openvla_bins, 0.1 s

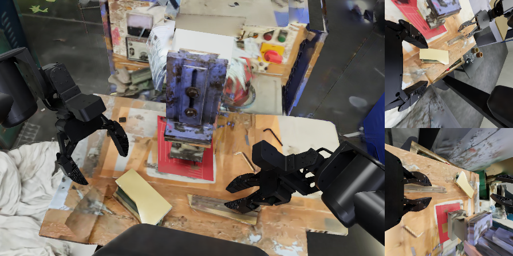R 97 173 891, -69 36 63, 15 -78 61, 37. L -195 100 814, 35 84 42, -69 53 -49, 101. Camera 855, 6 -61 -79

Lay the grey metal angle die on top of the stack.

127 129 129 128 128 128 91 125 125 127 128 128 128 243
